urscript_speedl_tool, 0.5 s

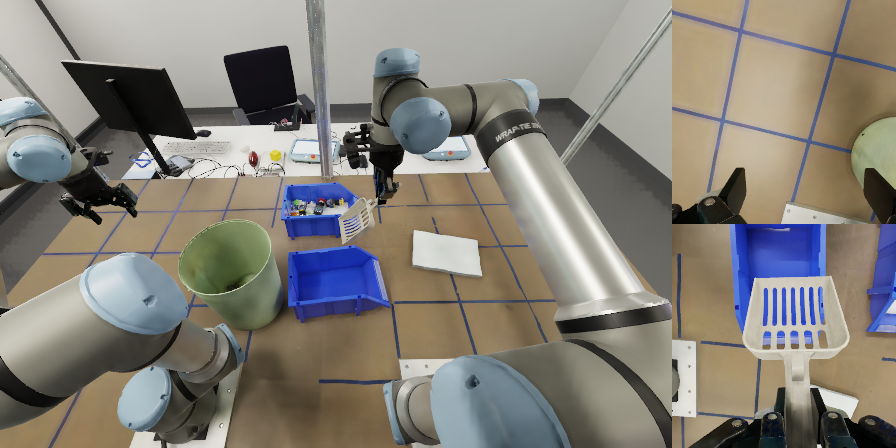R 101 474 495, 1 100 0, -11 0 99, 21. L -616 538 495, 0 100 0, 97 0 26, 88. Camera 917, -2 76 65, 100 3 0

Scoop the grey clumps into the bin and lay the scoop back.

speedl(in_tool([-0.143, 0.129, 0.203, 0.24, 0.42, 0.12]), a=5) # right
rq_move(254) # right
speedl(in_tool([0.000, 0.000, 0.000, 0.00, 0.00, 0.00]), a=5) # left
rq_move(0) # left
